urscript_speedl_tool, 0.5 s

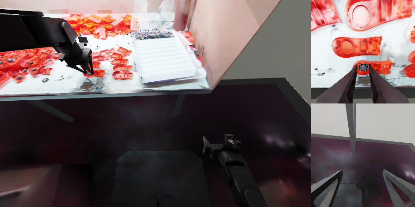R 285 520 105, 7 55 83, 99 -14 1, 99. L -309 335 365, 0 100 1, 100 0 0, 29. Base. Camera 353, -1 87 50, 100 1 0

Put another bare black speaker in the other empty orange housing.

speedl(in_tool([0.000, 0.000, 0.000, 0.00, 0.00, 0.00]), a=5) # right
rq_move(3) # right
speedl(in_tool([0.017, -0.053, -0.034, 0.00, -0.05, 0.07]), a=5) # left
rq_move(182) # left
set_base([0.000, 0.000, 0.000])
